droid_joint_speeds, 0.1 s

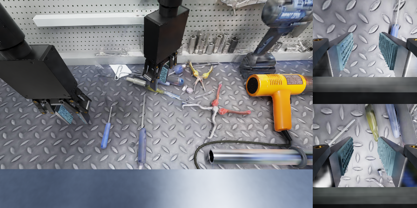R joints 28 98 -47 114 100 11, 434 -3 83, 5 9 -100, 74 -67 -2, 36. L joints -38 48 -103 56 -108 113, 310 215 76, 0 0 -100, 2 -100 0, 38. Torso joints 108. Base. Head 0 55. Camera 112 0 422, 57 1 -82, 0 -100 -1

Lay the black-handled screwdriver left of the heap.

[-0.13, 0.03, 0.30, -0.20, 0.12, -0.89, 0.55, 0.00, 0.00, 0.00, 0.00, 0.00, 0.00, 0.53, 0.000, 0.000, 0.000, 0.00, 0.00, 0.00]
